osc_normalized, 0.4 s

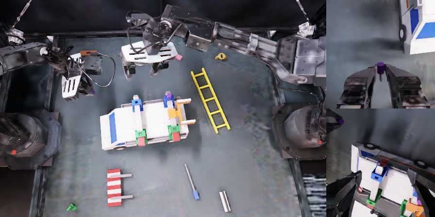R 136 78 204, -7 36 -93, 32 -88 -36, 67. L 139 251 96, -12 -36 -93, -99 -2 13, 12. Camera -188 29 822, 34 -2 -94, -3 -100 1

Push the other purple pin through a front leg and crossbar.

[-0.151, -0.046, 0.011, -0.012, -0.324, 0.336, -0.98, -0.088, -0.195, 0.178, -0.396, 0.092, -0.177, 1.00]
